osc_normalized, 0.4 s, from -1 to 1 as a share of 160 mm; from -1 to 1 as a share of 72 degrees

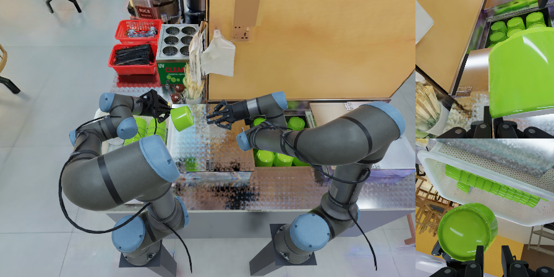R 459 27 355, 0 91 -41, -94 -14 -31, 22. L 535 195 326, 36 -72 -59, -92 -17 -35, 5. Camera -197 44 1188, 56 -1 -83, -1 -100 0

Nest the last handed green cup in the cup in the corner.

[0.002, -0.276, 0.123, 0.000, 0.000, 0.000, 0.50, -0.190, 0.722, -0.114, 0.155, 0.029, 0.331, 1.00]
